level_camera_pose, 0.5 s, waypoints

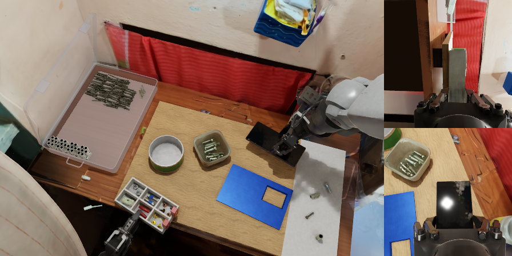R 239 805 424, -27 94 19, 58 0 82, 73. L -141 848 228, 53 0 85, 0 -100 1, 30. Camera 896, 0 86 51, 100 0 0
R560701356473594519558500582073 L465712307553500585500400501030

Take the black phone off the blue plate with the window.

R559713356472594519558500582032 L465712307552500585500400500000
